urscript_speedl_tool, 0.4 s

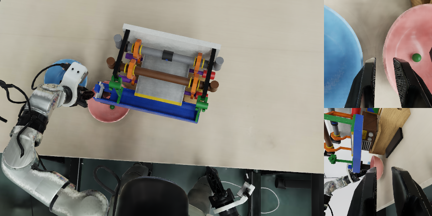R 127 838 48, -35 12 93, 24 97 -3, 17. L -218 875 283, 39 85 35, 85 -18 -49, 21. Camera 940, 0 97 26, 100 0 0

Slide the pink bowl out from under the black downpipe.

speedl(in_tool([0.000, 0.000, 0.000, 0.00, 0.00, 0.00]), a=5) # right
rq_move(201) # right
speedl(in_tool([0.000, 0.000, 0.029, 0.00, 0.00, 0.00]), a=5) # left
rq_move(194) # left
